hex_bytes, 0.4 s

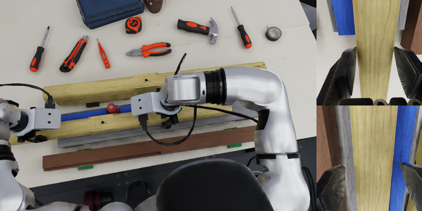R 11 587 160, -17 99 -4, -17 2 99, 66. L -310 585 113, 10 100 0, 14 -2 -99, 43. Camera 682, 0 95 30, 100 0 0

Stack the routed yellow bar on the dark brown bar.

80080080080080080035280880580E7D881E829FFF
